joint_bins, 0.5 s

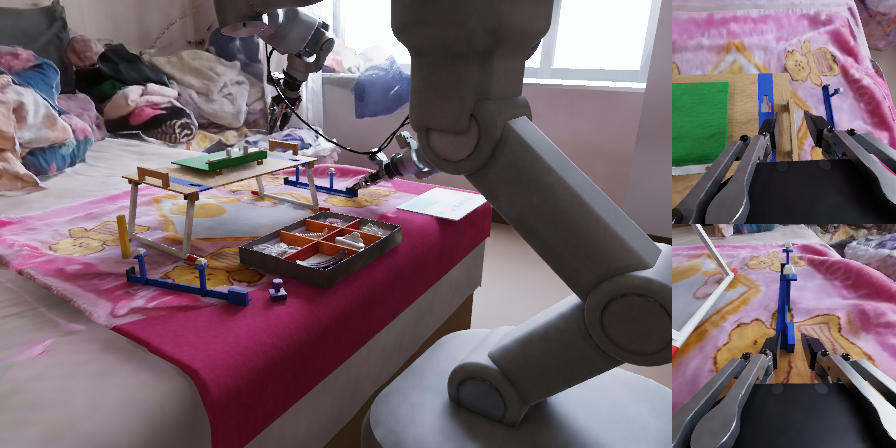R joints -27 31 -68 89 74 30 32, 489 -314 26, 85 3 -52, 4 -100 0, 31. L joints -14 -85 63 -73 -133 9 -67, 616 -117 219, 50 -8 -86, 2 -99 10, 35. Camera -461 948 466, 59 -73 -33, -78 -63 0

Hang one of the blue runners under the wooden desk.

124 131 133 123 127 126 125 0 128 128 128 128 128 128 128 91
